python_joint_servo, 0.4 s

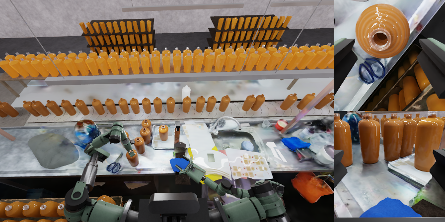R joints 107 -63 -140 -119 -36 25 70, 347 -60 144, 64 77 -4, 77 -64 0, 75. L joints 23 72 -56 -111 -80 130 -34, 393 292 221, 0 0 -100, -83 -56 0, 59. Camera -86 8 1276, 62 1 -78, -1 -100 -2
right.servo_j([1.860, -1.105, -2.447, -2.076, -0.630, 0.431, 1.217])
right.gripper.move(0.075)
left.servo_j([0.409, 1.251, -0.971, -1.933, -1.399, 2.273, -0.600])
left.gripper.move(0.059)

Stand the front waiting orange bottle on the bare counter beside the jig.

left.servo_j([0.427, 1.245, -0.961, -1.925, -1.366, 2.253, -0.566])
left.gripper.move(0.060)
